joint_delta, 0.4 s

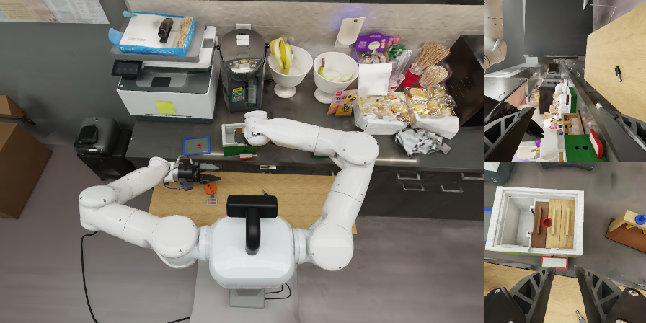R joints 16 -65 -10 -100 165 21 -75, 467 0 152, 40 6 -91, 16 -99 1, 19. L joints 9 -18 30 -92 58 -47 56, 341 140 102, 2 -100 -10, -5 10 -99, 73. Camera -162 16 1101, 49 2 -87, 3 -100 -1

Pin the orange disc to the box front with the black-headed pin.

R483567479400473520524501 L466503495498529473441501
